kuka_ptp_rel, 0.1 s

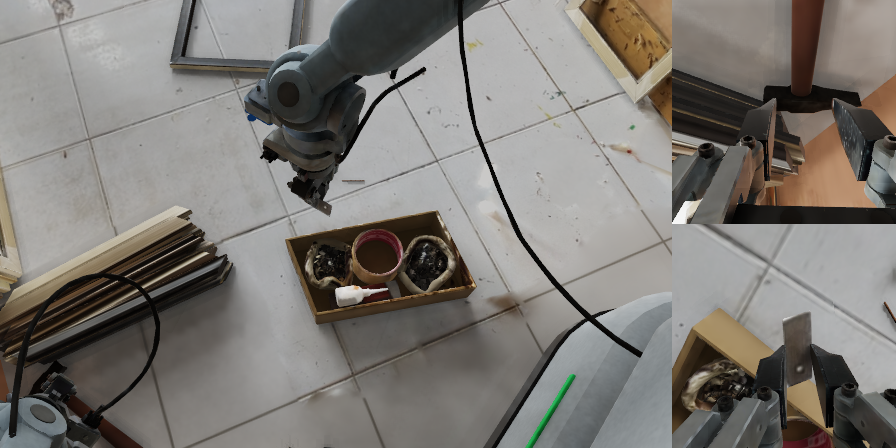R joints 6 69 -88 66 142 -30 40, 464 -113 91, -1 0 -100, 9 -100 0, 17. L joints -1 -53 96 -53 56 -7 13, 582 365 59, 44 3 -90, -8 100 0, 36. Camera 219 147 864, 23 -30 -93, -78 -62 0

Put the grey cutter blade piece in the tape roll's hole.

R: PTP_REL {A1 0.49, A2 -1.25, A3 -0.73, A4 3.42, A5 -1.36, A6 0.46, A7 0.04}
R: GRIP(0.0)
L: GRIP(36.3)
